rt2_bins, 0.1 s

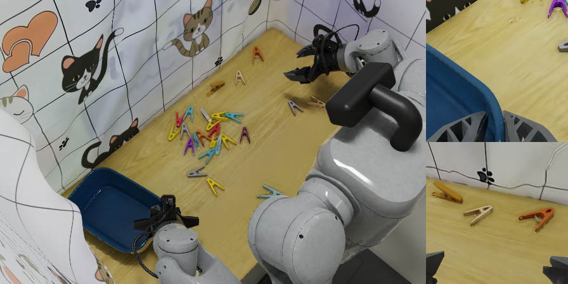R 356 -310 121, 78 22 -59, 27 -96 0, 79. L 320 244 72, 65 -33 -68, -60 -77 -20, 10. Camera -70 456 1102, 36 -36 -86, -71 -70 0

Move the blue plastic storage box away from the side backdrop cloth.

0 128 128 128 128 128 128 0 127 121 129 129 128 115 255
